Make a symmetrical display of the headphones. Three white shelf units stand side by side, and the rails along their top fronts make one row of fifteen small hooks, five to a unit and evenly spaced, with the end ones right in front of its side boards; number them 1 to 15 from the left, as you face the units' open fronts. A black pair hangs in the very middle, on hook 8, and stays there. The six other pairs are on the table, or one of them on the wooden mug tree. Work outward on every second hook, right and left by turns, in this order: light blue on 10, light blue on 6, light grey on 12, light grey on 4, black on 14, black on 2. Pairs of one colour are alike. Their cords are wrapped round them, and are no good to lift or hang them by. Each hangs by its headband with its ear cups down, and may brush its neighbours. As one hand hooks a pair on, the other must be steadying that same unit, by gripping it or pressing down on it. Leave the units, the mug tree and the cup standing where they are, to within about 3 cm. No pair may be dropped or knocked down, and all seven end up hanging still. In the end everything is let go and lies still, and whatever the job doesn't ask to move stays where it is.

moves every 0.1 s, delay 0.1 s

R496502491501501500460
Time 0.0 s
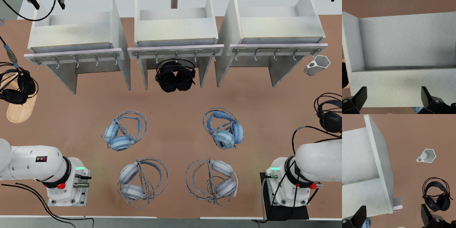C570 R652637407503600492599496484089e639595297 L389640403498600497600502504089e376594291

R493505483501502500460
R483510460503504499460
R473513440505507499460
R464516420507509499466
R460519407508509499473
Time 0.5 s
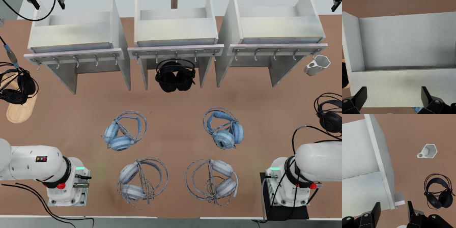C570 R649640399503600492598496481041e638594288 L389640403498600497600502504089e376594291

R459522402508510499488
R460526402509510500500
R458531408509511500500
R456535414510511500500
R451540423510511500500
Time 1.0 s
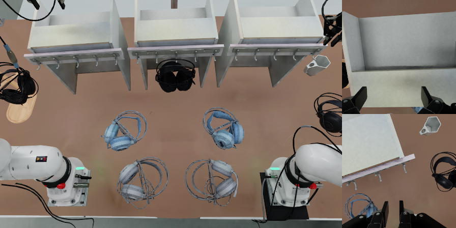C570 R634647367503600498595496470022e634596251 L389640403498600497600502504089e376594291

R447544430511511500500
R442548442511512500500
R439551451511512500500
R437554464511512500500
R436556474510512500500
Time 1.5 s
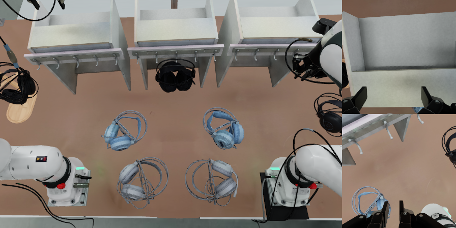C570 R611663344504600506591499458022e631609224 L389640403498600497600502504089e376594291

R435557484510511501500
R435557491509511501500
R436557496508511502500
R437558499508511502500
R437560502507511502500
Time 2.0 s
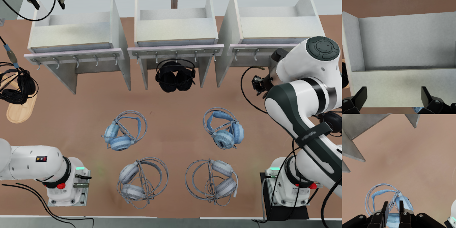C570 R585685339505599516585504447022e629615217 L389640403498600497600502504089e376594291

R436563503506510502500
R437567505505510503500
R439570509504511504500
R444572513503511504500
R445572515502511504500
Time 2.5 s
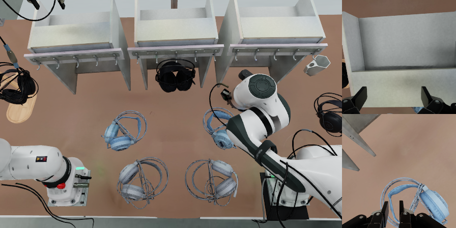C570 R563710339507596527578512438022e619611224 L389640403498600497600502504089e376594291

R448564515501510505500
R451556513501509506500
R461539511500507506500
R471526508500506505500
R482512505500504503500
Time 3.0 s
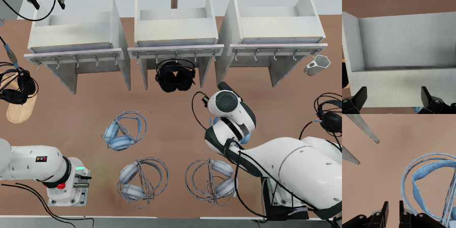C570 R547733344507595530571516432022e601608241 L389640403498600497600502504089e376594291

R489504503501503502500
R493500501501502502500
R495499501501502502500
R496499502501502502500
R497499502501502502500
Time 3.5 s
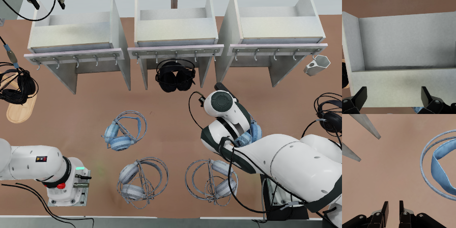C570 R545735344506595529570517431022e597608244 L389640403498600497600502504089e376594291

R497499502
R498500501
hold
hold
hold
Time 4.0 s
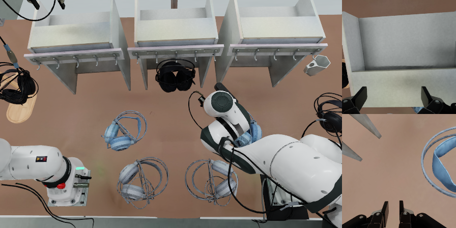C570 R544735344505595530569518430022e597608244 L389640403498600497600502504089e376594291

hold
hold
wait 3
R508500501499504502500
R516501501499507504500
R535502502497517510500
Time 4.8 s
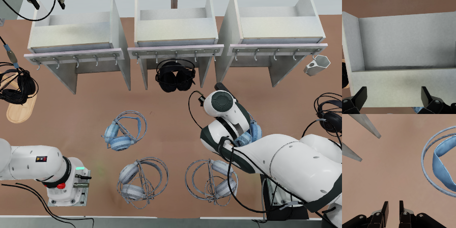C570 R544735344505595530567519428022e598608244 L389640403498600497600502504089e376594291

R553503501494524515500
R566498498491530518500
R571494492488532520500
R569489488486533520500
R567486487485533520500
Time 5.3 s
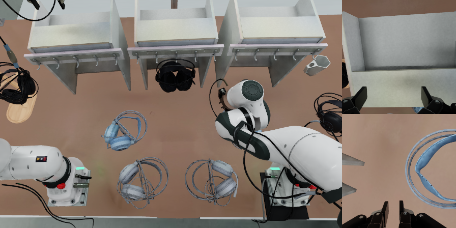C570 R563731350495597525534525409022e606604245 L389640403498600497600502504089e376594291

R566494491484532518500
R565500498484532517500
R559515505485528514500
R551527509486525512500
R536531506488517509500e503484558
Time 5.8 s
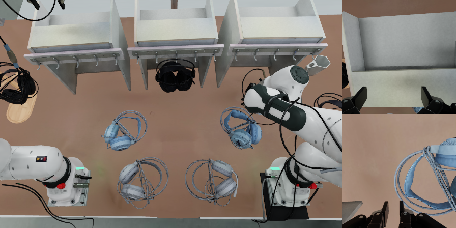C570 R585729352482597514490513401022e615599247 L389640403498600497600502504089e376594291

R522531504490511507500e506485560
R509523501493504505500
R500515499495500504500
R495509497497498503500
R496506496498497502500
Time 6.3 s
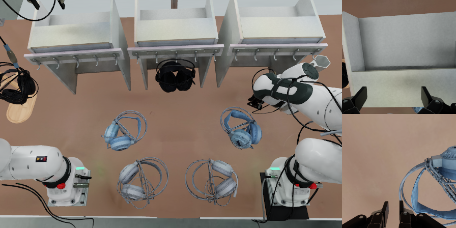C570 R596737355476597509471501404022e616595262 L389640403498600497600502504089e376594291

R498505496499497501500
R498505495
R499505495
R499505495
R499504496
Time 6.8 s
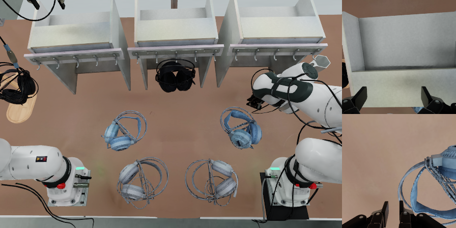C570 R595737355475597508472501404022e616595263 L389640403498600497600502504089e376594291

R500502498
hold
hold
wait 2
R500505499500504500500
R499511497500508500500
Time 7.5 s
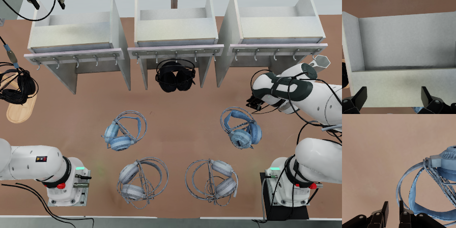C570 R595738354475597507473500404022e617595266 L389640403498600497600502504089e376594291

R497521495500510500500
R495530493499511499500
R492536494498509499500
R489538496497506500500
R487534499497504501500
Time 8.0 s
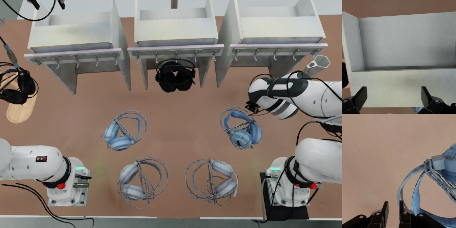C570 R596745353478597512463503407022e620594276 L389640403498600497600502504089e376594291

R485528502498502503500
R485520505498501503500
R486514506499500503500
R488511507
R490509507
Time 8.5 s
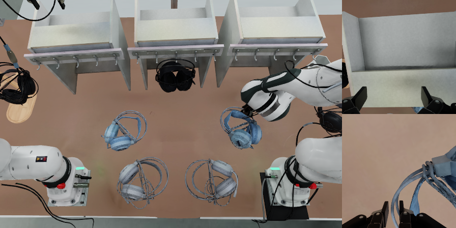C570 R594755352478597510461501408022e627596298 L389640403498600497600502504089e376594291

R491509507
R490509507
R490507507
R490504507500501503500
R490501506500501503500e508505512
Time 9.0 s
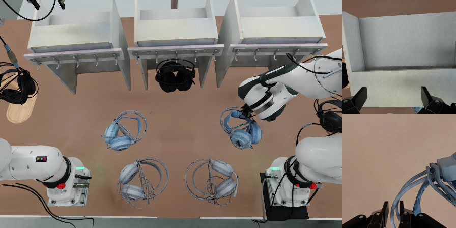C570 R594759353479597510461501408022e631600308 L389640403498600497600502504089e376594291

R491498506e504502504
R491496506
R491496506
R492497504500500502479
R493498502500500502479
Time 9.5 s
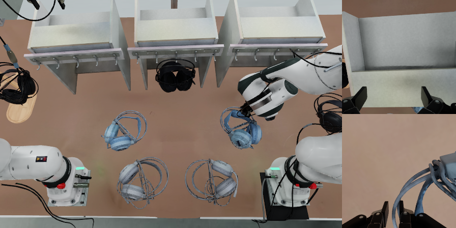C570 R593759354477597510460501408022e633601312 L389640403498600497600502504089e376594291

R496498501500500501479
R499499500500500500493
R501499500500500500493
R501499500500500500493
hold
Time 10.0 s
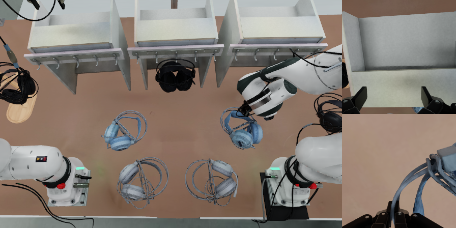C570 R591759354476597510461500408008e633601312 L389640403498600497600502504089e376594291

hold
hold
hold
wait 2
R502499500
R502499499
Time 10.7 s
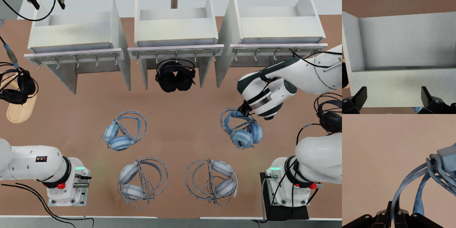C570 R591759354476596510461500408008e633601312 L389640403498600497600502504089e376594291

R502499499
R502499499
R502499499
R502499499
hold
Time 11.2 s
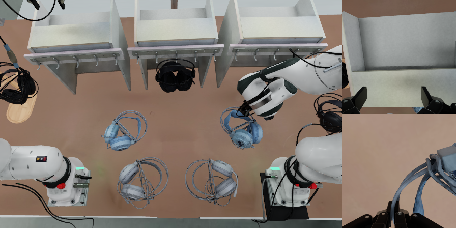C570 R591759354476596510461500408008e633601311 L389640403498600497600502504089e376594291

hold
hold
hold
hold
R500493500 L510500497501502499460
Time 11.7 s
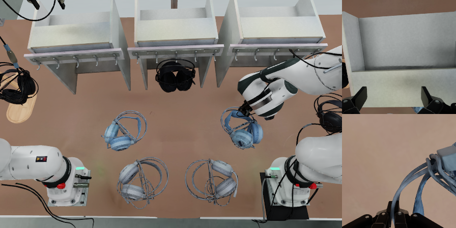C570 R591759354476597510461500408008e632600309 L389640403498600497600502504089e376594290

R500486499499500499493 L519500495501503498460
R501470499499501498493 L544500488503508496460
R503456499500501496493 L566499482505511494460
R504442498501501494493 L582499476506514493460
R505435498501501492493 L588498470507515493460
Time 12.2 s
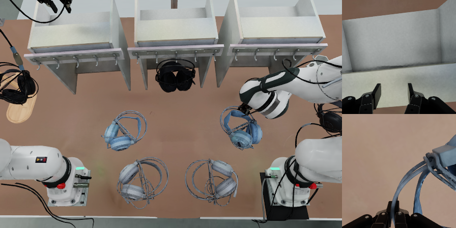C570 R590753354476597506461496408008e626597295 L402641402501600499600499496043e378594289

R505431496501501490493 L588497468508515493462
R503430496501500490493 L586497468509514492476
R500430494500500489493 L584497470509515492491
R496430493500500490493 L584496472510516492500
R491428494500500491493 L582492480513520490500
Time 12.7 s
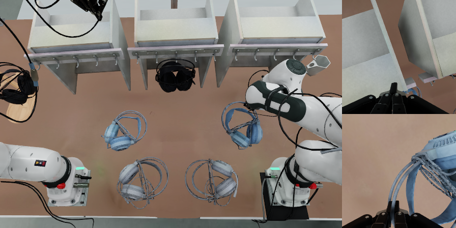C570 R590731349488599502460498408008e615598252 L438640393511599507596491474000e381593282

R486426494500499493493 L580488487515525489500
R482425494499499495493 L556481504519529489500
R480424493499498497493 L534475518521532489500
R474423495501495498493 L528480519522531491500
R468422496502493498493 L532487514523529492500
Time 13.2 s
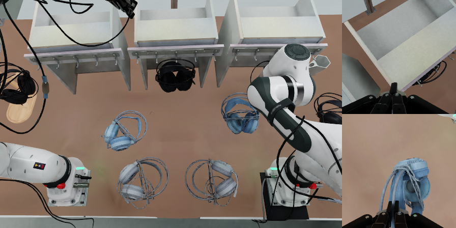C570 R588707343501600500459501409008e613610229 L465635394529594521580489441000e383593279

R450432504506484496493 L541505501519523494500
R434441511509476493493 L547519490516518495500
R419457514510471490493 L538530487510512497500
R409471512509469489493 L526535491507507498500
R413467517507468488493 L513535497504504499500
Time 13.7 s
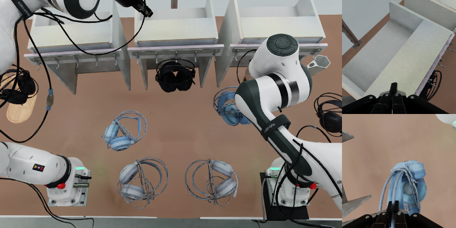C570 R571687341511599512479515403007e613614223 L481640396541586530562498421000e384593279

R420457526506468488493 L507534503502502499500
R435457547502474492493 L504529503
R446463562498480497493e478463575 L504524503
R459476565495486501493 L504517501
R466486563493490504493 L504512500
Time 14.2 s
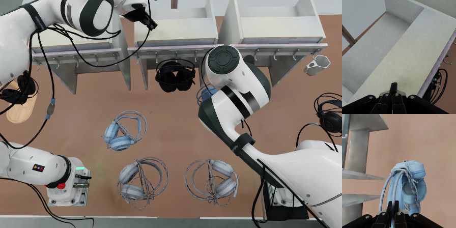C570 R549677346525592529509527404007e606612230 L483652397541586531561500421000e384593279

R470489551494491505493 L504507499
R472489540495491506493 L504506499
R476487528496492506493 L504505499
R479485521498492506493 L504505499
R482484518498492505493 L504505499
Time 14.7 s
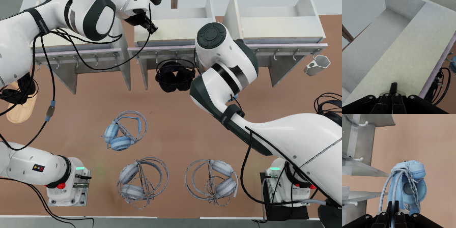C570 R545678357525594525511523403007e600607244 L483656396541586531561500421000e384593280

R484484518499493505493 L505506500
R485485518499493505493 L505506500
R486485518498493505493 L505507500
R488487516498494505493 L505510499
R491492512497496504493 L504513499
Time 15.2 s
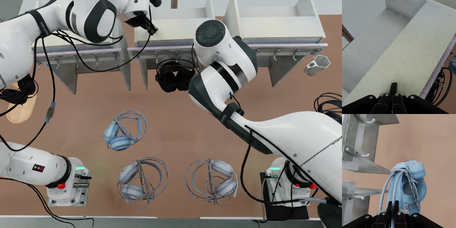C570 R543675360523594527514524404007e600606245 L483657397541585532561500421000e384593280

R494498507497497503493 L504513498
R497502502498498502493 L503513498
R498503498 L503513497
R500502497 L503513497
R501501496 L503513497
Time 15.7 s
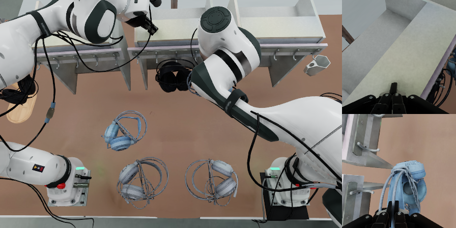C570 R540674363518595524516521404007e602603250 L483657397542585533561500421000e384593280

R501500497 L503513497
R502500498 L503513497
R503499499 L503513497
R504499500 L503513497
R504499500 L503513497
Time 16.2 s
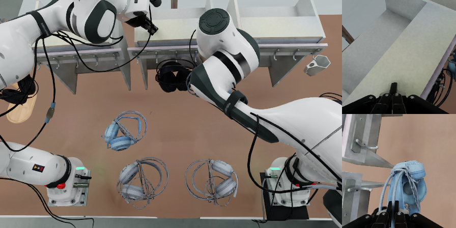C570 R540674362518595524517521404007e602603250 L483657397542585533561500421000e384593280

R505499500 L503513497
R504499500 L503513497
R503499500 L503513497
L503513497
L503513497
L503513497
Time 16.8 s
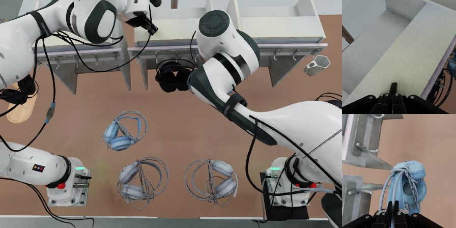C570 R541674362520595526517523404007e601604249 L483657397542585533561500421000e384593280

L503513497
L503513497
L503513497
R498501500 L503513497
R498501499 L503513497
R499501499 L503513497
R499501499 L503513497
R499501499 L503513497
R498501499 L503513497
R505503499499504508493 L503513497
R513504499500507514493 L503513497
R521504498500509519493 L503513497
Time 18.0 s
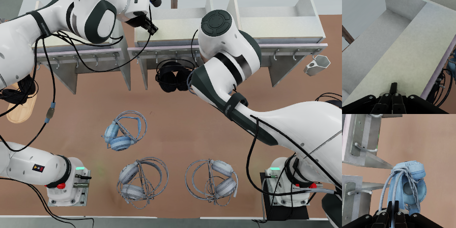C570 R541674362516596525514523404007e603604248 L483657397542585533561500421000e384593280

R526505497500510520493 L503513497
R527505496501511520493 L503513497
R527506496501510520493 L503513497
R520504496502506513493 L503513497
R520504496501505511493 L503513497
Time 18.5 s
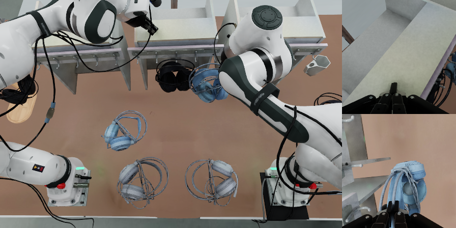C570 R548676362494597522494521402007e611603242 L483657397542585533561500421000e384593280

R517503496501504510493 L503513497
R515503496500504511493 L503513497
R512502497501502508493 L503513497
R510503497500501506493 L503513497
R508503497500501506493 L503513497
